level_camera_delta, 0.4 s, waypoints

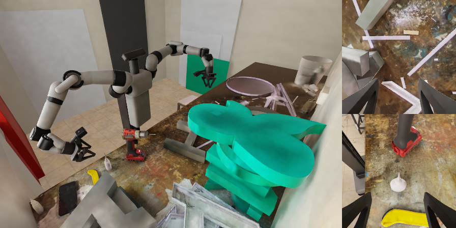R -405 628 590, 59 66 47, 63 -1 -78, 65. L 267 507 1100, 3 97 -25, -28 25 93, 49. Camera 804, 0 56 83, 100 0 0

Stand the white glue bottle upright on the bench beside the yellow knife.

done
